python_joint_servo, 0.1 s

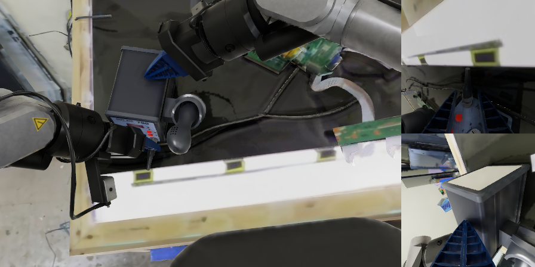R joints -98 -46 93 -70 25 -44 126, 459 77 145, 1 79 -61, -34 -57 -75, 0. L joints -79 74 -88 -108 -60 -39 71, 353 101 31, -1 -57 -82, 22 80 -56, 33. Camera 141 18 720, 32 -3 -95, -11 -99 0
right.servo_j([-1.702, -0.811, 1.619, -1.228, 0.438, -0.774, 2.195])
right.gripper.move(0.000)
left.servo_j([-1.374, 1.289, -1.535, -1.885, -1.056, -0.677, 1.239])
left.gripper.move(0.033)

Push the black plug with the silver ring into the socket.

right.servo_j([-1.699, -0.809, 1.626, -1.226, 0.441, -0.776, 2.196])
left.gripper.move(0.035)
